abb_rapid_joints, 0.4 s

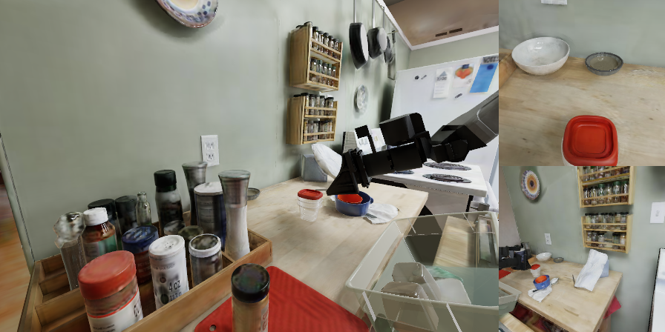R joints 31 81 35 25 16 7, 365 171 114, 91 23 -35, 24 -97 -1, 72. Camera 130 688 289, 74 -64 -20, -66 -75 -1
MoveAbsJ [31.1,81.2,35.5,24.5,15.9,6.5], vmax, fine, tool0;
g_MoveTo 72.4;

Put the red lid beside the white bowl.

MoveAbsJ [30.8,83.0,35.5,24.2,17.0,7.0], vmax, fine, tool0;
